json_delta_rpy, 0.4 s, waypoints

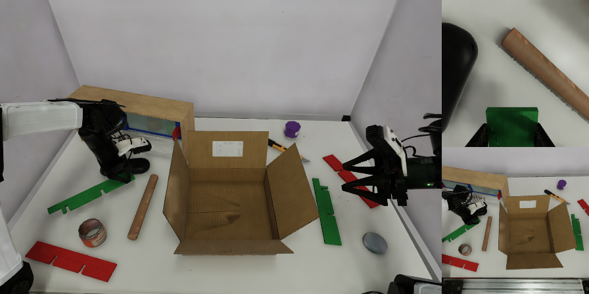R 187 -275 274, 29 85 -43, -95 32 0, 56. L 345 265 78, 8 -21 -98, -80 -59 6, 43. Camera -183 -18 678, 74 0 -67, 2 -100 2

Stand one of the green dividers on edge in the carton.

{"right": {"position": {"x": 6.4, "y": 14.2, "z": 6.5}, "rotation": {"roll": -8.3, "pitch": -0.1, "yaw": 5.2}, "grip": 0.53}, "left": {"position": {"x": 3.5, "y": -33.5, "z": 73.1}, "rotation": {"roll": -9.3, "pitch": 0.0, "yaw": 6.7}, "grip": 0.34}}
